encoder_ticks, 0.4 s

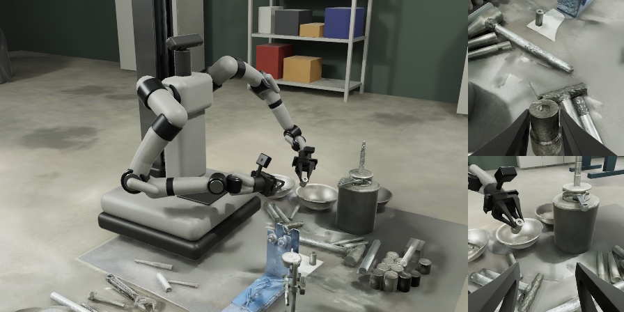R joints 27 31 -21 -137 2 14 -44, 389 73 275, 32 93 -15, 94 -33 -6, 50. L joints -34 70 -77 -65 58 -40 -53, 388 343 184, 34 -77 -55, -87 -47 12, 27. Torso joints 15. Base. Camera 1064 -1358 947, -48 81 -34, 86 52 0
2360,2402,1806,494,2067,2212,1550,50,1658,2845,1168,1313,2707,1590,1444,27,15,0,0,2048

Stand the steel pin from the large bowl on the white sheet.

2360,2402,1806,494,2067,2212,1550,51,1722,2869,1180,1235,2880,1548,1378,0,15,0,0,2048
